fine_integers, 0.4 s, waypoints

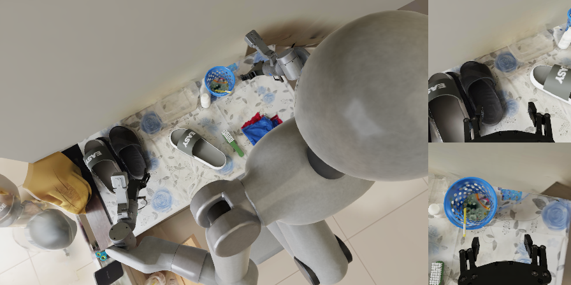R 415 -144 218, 51 16 -85, 26 -97 -2, 70. L 253 441 226, 76 -29 -59, -37 -93 -2, 70. Camera 42 222 1158, 19 -10 -98, -47 -88 0
41515,-14375,21798,-29077,-3736,-8359,7040,25321,44101,22646,26185,-5182,13427,7040

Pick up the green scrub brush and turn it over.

28922,-3010,15907,-31115,-2405,-2988,7040,25321,44100,22646,26185,-5182,13427,7040
